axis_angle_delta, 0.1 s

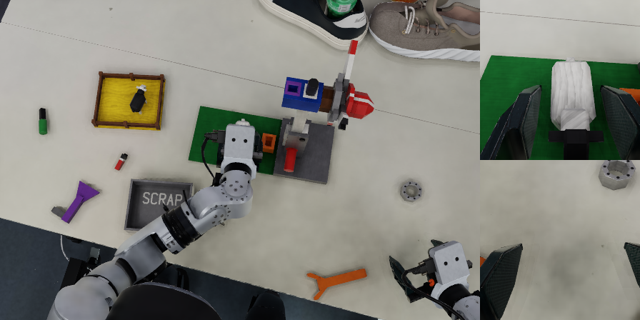R 264 -331 38, 62 48 -62, 59 -81 -5, 82. L 397 25 34, 85 16 -50, 18 -98 -1, 48. Camera 79 -60 947, 28 8 -96, 27 -96 0

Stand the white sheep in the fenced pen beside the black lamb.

left position: 0.2 0.0 0.1; rotation: -0.51 -0.78 0.37 0.4; gripper: 4.8
